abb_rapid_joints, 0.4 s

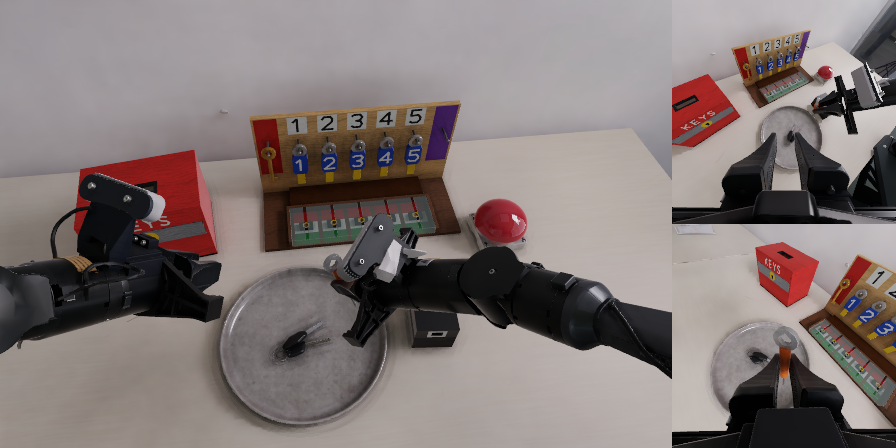R joints 27 92 -51 68 15 -84, 329 -24 162, 48 61 -64, 82 -57 7, 12. L joints -17 70 -58 -29 44 29, 295 139 278, 54 -49 -68, -56 -81 15, 24. Camera 14 24 698, 61 -7 -79, -12 -99 0
T_ROB_R: MoveAbsJ [27.1,92.0,-51.2,67.8,15.5,-84.2], vmax, fine, tool0;
T_ROB_R: g_MoveTo 12.1;
T_ROB_L: MoveAbsJ [-17.1,69.7,-57.6,-29.2,44.4,28.5], vmax, fine, tool0;
T_ROB_L: g_MoveTo 24.0;

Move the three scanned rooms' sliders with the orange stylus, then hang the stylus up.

T_ROB_R: MoveAbsJ [22.1,105.3,-57.4,56.2,-10.2,-55.7], vmax, fine, tool0;
T_ROB_R: g_MoveTo 0.0;
T_ROB_L: MoveAbsJ [-10.5,63.7,-54.2,-22.3,41.1,21.8], vmax, fine, tool0;
T_ROB_L: g_MoveTo 24.7;
